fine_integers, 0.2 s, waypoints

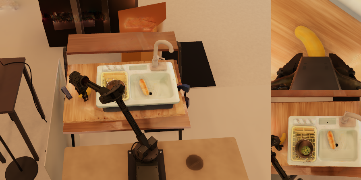R 342 289 -8, 8 -12 -99, -84 -54 0, 48. Camera -623 79 1166, 64 -3 -76, -5 -100 0
34166,28888,-810,26869,-14751,1924,4796

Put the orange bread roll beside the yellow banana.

34601,28279,1976,27112,-14518,2036,4900
